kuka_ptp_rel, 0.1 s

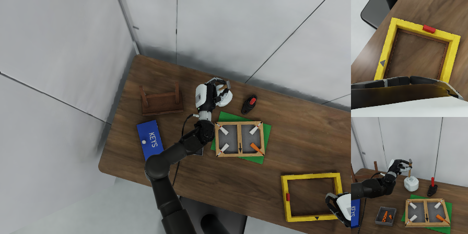R joints -6 -89 38 -42 -22 19 7, 288 -300 113, -18 27 -95, 83 56 1, 0, tips -51 144 165, -48 161 162, -38 120 98, -57 127 97, -78 130 93. L joints -55 45 -71 13 -68 6 51, 635 226 170, 58 -81 -7, 81 56 19, 16, tips 59 136 169, 56 171 163, 42 123 105, 60 125 99, 80 126 100. Camera 303 350 1218, 14 4 -99, 27 -96 0

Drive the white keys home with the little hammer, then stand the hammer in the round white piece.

L: PTP_REL {A1 -0.51, A2 0.58, A3 0.24, A4 -0.65, A5 -0.50, A6 0.67, A7 0.03}
L: GRIP(0.0)
